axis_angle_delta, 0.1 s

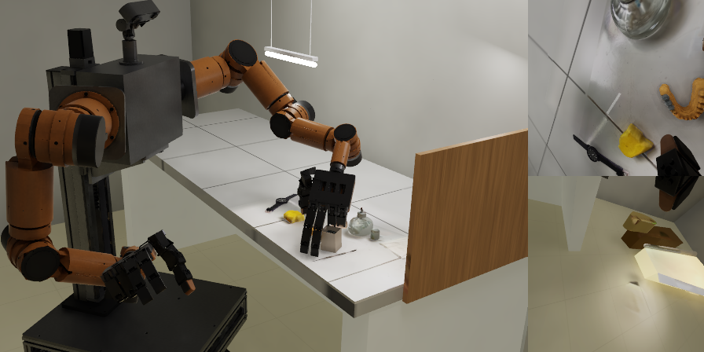R 335 -547 119, 77 0 -64, 1 100 0, 150, tips -94 -46 167, -184 -207 115, -160 -231 111, -37 -90 42, -19 -109 35. L 482 106 48, -33 42 -84, 60 -60 -53, 150, tips -95 48 166, -181 206 116, -157 228 109, -37 91 43, -18 109 36. Camera 949 -1612 854, -33 88 -34, 94 35 0

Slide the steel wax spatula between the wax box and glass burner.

right index: 0.1 0.0 0.1; middle: 0.0 0.0 0.0; ring: 0.0 0.0 -0.1; little: 0.0 0.0 0.0
left position: 0.3 -0.9 0.0; rotation: -0.43 0.05 0.90 1.3; gripper: 15.0; thumb: 0.0 0.1 0.0; index: 0.0 0.0 0.0; middle: 0.0 0.0 0.0; ring: 0.0 0.0 0.0; little: 0.0 0.0 0.0
